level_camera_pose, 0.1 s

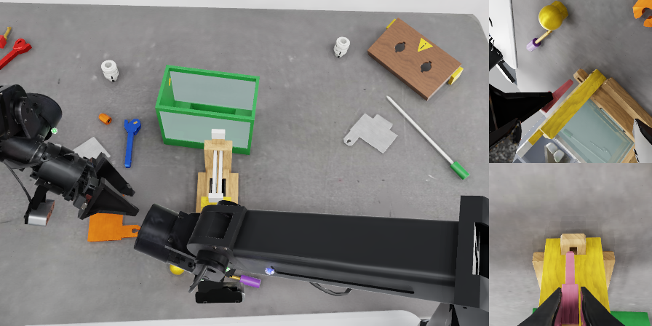R -11 631 214, 1 87 49, -100 0 2, 10. L -151 603 245, 79 57 -21, -28 64 72, 70. Camera 704, 5 89 46, 100 -5 0
R497658303501587549400500502010 L462651311579557479472564572070

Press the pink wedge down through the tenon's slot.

R497659305500586551400500501000
